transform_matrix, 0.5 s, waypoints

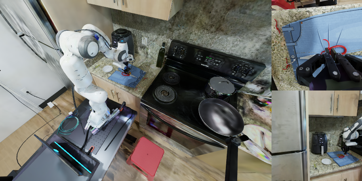R 453 -7 83, -2 0 -100, 19 98 -1, 13. Camera -260 -488 881, 54 27 -80, 44 -90 -1
matrix: -0.983 0.185 -0.015 0.453 0.185 0.983 -0.004 -0.007 0.014 -0.007 -1.000 0.083; gripper: 0.013

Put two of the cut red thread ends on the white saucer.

matrix: -0.986 0.166 -0.002 0.462 0.166 0.986 0.004 0.083 0.002 0.003 -1.000 0.087; gripper: 0.000
